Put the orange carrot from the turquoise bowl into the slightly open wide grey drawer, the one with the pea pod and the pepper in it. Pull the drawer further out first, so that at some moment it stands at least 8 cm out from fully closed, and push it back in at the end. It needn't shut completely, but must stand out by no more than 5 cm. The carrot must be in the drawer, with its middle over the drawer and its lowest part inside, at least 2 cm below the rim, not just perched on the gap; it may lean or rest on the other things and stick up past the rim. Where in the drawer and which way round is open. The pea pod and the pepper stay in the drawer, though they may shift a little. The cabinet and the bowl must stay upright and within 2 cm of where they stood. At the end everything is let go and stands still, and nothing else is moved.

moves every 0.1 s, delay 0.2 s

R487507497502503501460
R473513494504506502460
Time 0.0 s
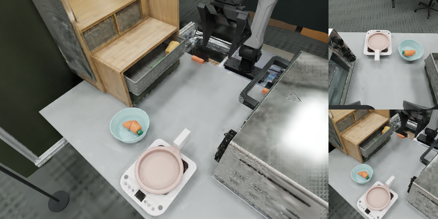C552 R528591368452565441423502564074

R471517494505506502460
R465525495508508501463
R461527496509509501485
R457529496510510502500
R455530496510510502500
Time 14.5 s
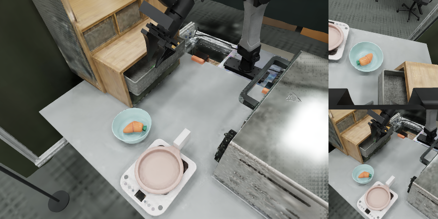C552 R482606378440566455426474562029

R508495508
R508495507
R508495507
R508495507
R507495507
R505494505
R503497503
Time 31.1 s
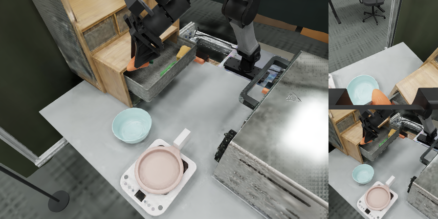C552 R472593366422558477467494594031

R509527515513483490490
R507531514513485489490
R504538512514486488490
R501543510514487488490
R497540505511490490490
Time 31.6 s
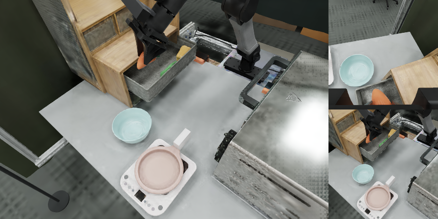C552 R477598374434570474449484585031

R495545503510491489490
R495550502510493488490
R495552502511494487490
R496549502510495488490
R495540501508496490490
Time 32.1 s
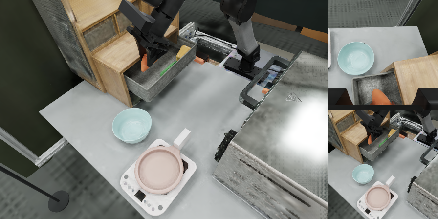C552 R478605377442578475439480577031

R495535501506496492490
R495533502506497492490
R495533502505497492490
R495535501506497491490
R496537502506497491490
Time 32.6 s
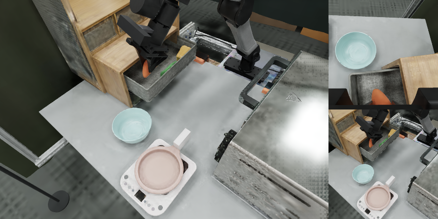C552 R478610377447581477436479574031

R495535501506498492490
R495529501504498493490
R495528501504499494490
R495527500503499494490
R496526500503499494490
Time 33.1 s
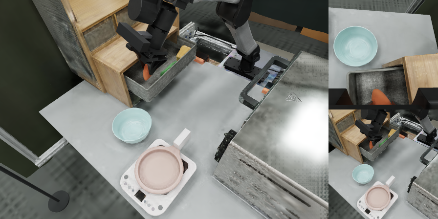C552 R478613378450584478434479572031

R496526500503499494490
R496526500503499494490
R496524500503500495490
R497517500502500496490
R499507500
hold
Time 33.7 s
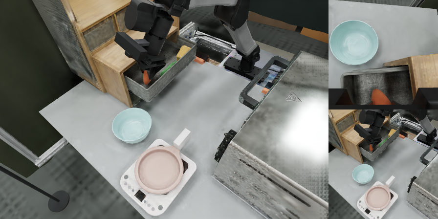C552 R477619378454586480432480571031

R500496500
R500497500
R500497500
R500497500
R500497500
R500497500
R500497500
R500497500
R500497500
R500497500500500501519
R500497500500500501519
R500497500500500501518
R500497500
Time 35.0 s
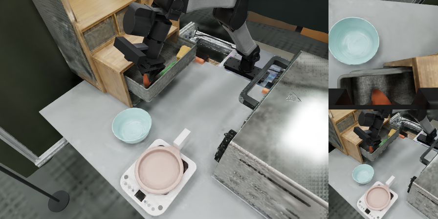C552 R477621378455587480432481570040

R500497500
R500497501
R499497501
R500498500
R500498500
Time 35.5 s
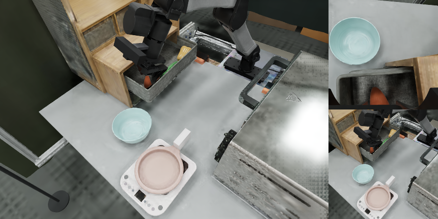C552 R477620378456587480431481570049

R500498501
R500498501
R500498500
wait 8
R504481503498500504500
R508464505495500508500
R515451502495498511500
R521449498496496511500
R527467489499494508500
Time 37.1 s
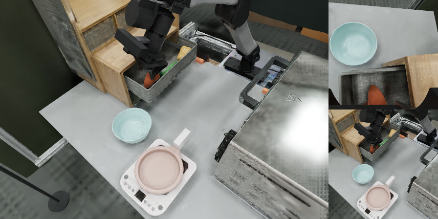C552 R477613379449584478433478571049

R530484479501493506500
R534503473503493503500
R535517473505494501500
R528522479505497499500
R523532483505498499500
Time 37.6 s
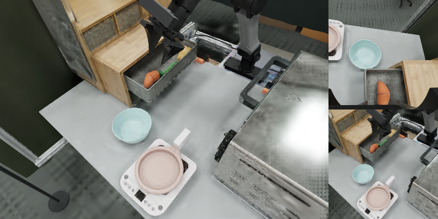C552 R488598373438573471432469567049

R520538484504499499500
R518535490504499498500
R514540492504499497500
R509544494503499498500
R509539497503499496500
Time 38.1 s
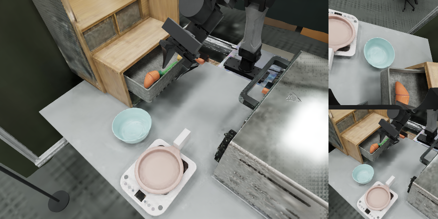C552 R496606366436571471431463562049

R507539500503498495500
R503536500502498497500
R496530508502498497500
R489524515503498496500
R480516521502498496500
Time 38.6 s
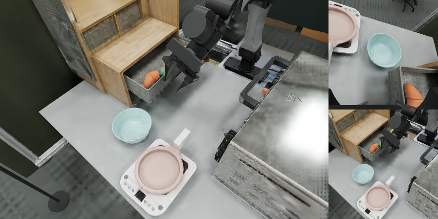C552 R496618365435570471431461561049

R478513523501497496500
R480513521502497496500
R487514514503496496500
R490514510502496495500
R490514508502496495500
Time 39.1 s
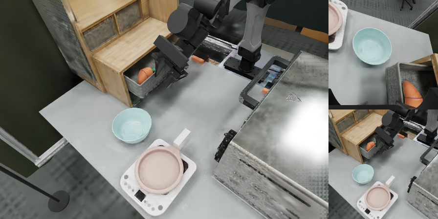C552 R487619373434570472432461562049

R489514508501497495500
R489513506501498496500
R490513504501498496500
R490513503501498496500
R490513503501498496500
